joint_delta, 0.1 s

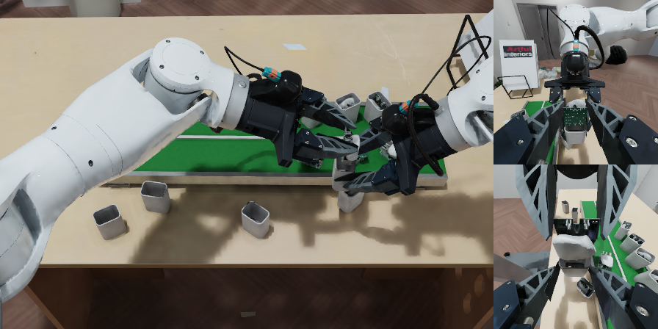R joints -32 -47 27 -64 25 8 71, 500 -120 140, 4 72 -69, 100 -6 -1, 42. L joints 23 -69 -12 -56 -52 1 -57, 503 -108 215, -5 -93 -35, -100 5 0, 34. Camera 3 -3 869, 57 4 -82, 4 -100 -2

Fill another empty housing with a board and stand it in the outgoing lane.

R500500500500500500500458 L504497503508503493498466
